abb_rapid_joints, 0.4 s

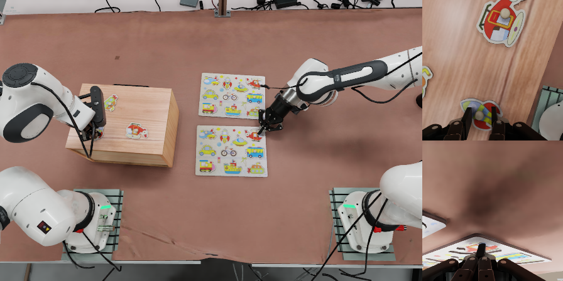R joints -33 60 57 -128 -6 142 69, 323 -153 17, -54 54 -64, -71 -70 1, 0. L joints -39 -56 26 -170 23 116 42, 260 453 227, 1 -3 -100, -97 -24 0, 30. Camera -52 39 1041, 31 2 -95, 0 -100 -2
T_ROB_R: MoveAbsJ [-32.9,59.8,57.2,-128.3,-6.3,142.1,68.8], vmax, fine, tool0;
T_ROB_R: g_MoveTo 0.0;
T_ROB_L: MoveAbsJ [-38.7,-56.5,26.3,-169.8,23.3,115.8,42.1], vmax, fine, tool0;
T_ROB_L: g_MoveTo 29.8;

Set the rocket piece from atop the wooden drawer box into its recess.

T_ROB_R: MoveAbsJ [-30.3,62.6,55.0,-125.7,-7.0,143.3,68.1], vmax, fine, tool0;
T_ROB_L: MoveAbsJ [-39.4,-53.7,26.1,-168.9,23.6,116.2,39.9], vmax, fine, tool0;
T_ROB_L: g_MoveTo 29.3;
